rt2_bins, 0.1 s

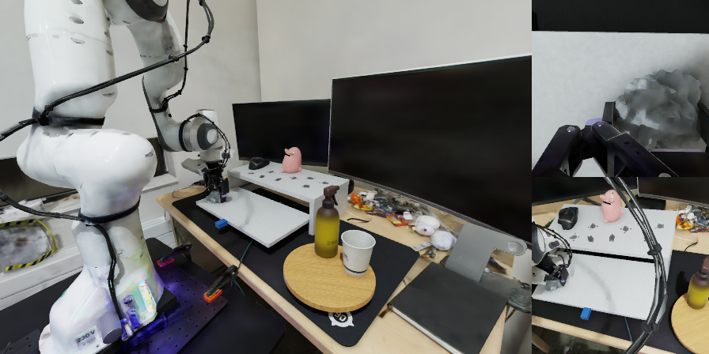R 429 164 66, 1 2 -100, 18 98 2, 75. Camera -139 -500 449, 76 56 -33, 58 -81 -5

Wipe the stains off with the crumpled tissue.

0 127 123 128 128 128 129 152
